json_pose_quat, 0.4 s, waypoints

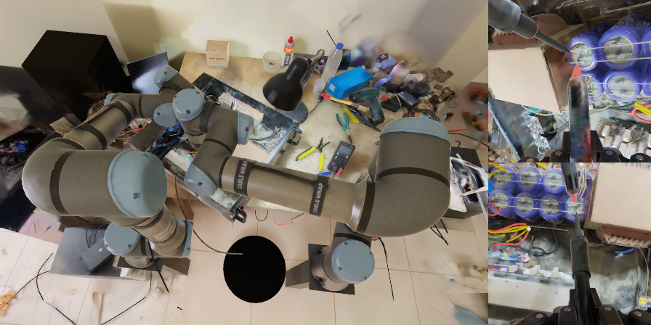R 293 133 233, 11 -4 -99, -34 -94 0, 15. L 465 93 175, 2 -62 -78, 59 64 -50, 22. Camera -131 -17 1011, 47 3 -88, 11 -99 2
{"right": {"position": [0.293, 0.133, 0.233], "rotation": [0.010, 0.983, -0.173, 0.060], "gripper": 0.015}, "left": {"position": [0.465, 0.093, 0.175], "rotation": [0.113, 0.286, 0.899, -0.312], "gripper": 0.022}}

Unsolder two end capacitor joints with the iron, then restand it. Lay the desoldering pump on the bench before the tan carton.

{"right": {"position": [0.293, 0.133, 0.216], "rotation": [0.010, 0.983, -0.172, 0.061], "gripper": 0.000}, "left": {"position": [0.466, 0.092, 0.155], "rotation": [0.111, 0.286, 0.899, -0.312], "gripper": 0.000}}
